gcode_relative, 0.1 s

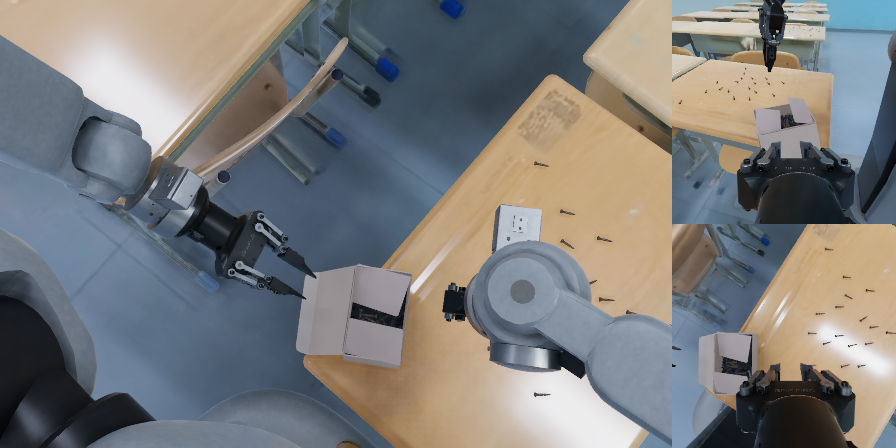R 345 8 128, 13 8 -99, 53 -85 0, 30. L 243 191 90, 21 -79 -57, -96 -27 1, 29. Camera 107 20 1029, 23 20 -95, 65 -76 0

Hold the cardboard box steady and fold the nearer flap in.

T1 G91 G1 X0.4 Y-0.1 Z0.5 A0.0 B0.0 C0.0 S30.0
T2 G91 G1 X-0.6 Y-0.4 Z-0.3 A0.1 B0.1 C-0.1 S30.0
